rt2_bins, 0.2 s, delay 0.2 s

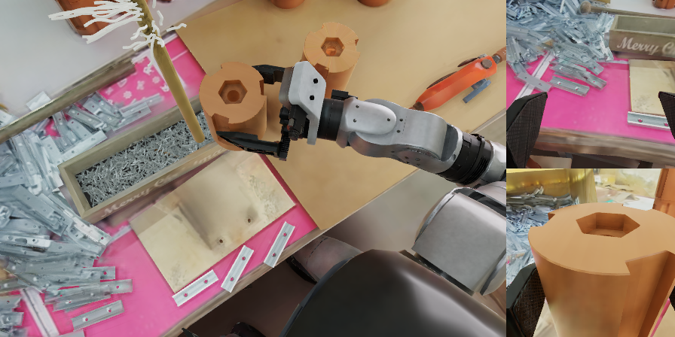R 279 -147 242, 90 43 -9, 43 -90 -1, 78. L 163 150 125, 95 -12 -31, -13 -99 -2, 82. Camera 119 16 756, 17 -21 -96, -79 -62 0

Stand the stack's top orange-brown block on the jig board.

0 128 139 119 127 128 131 64 128 128 128 128 128 128 0
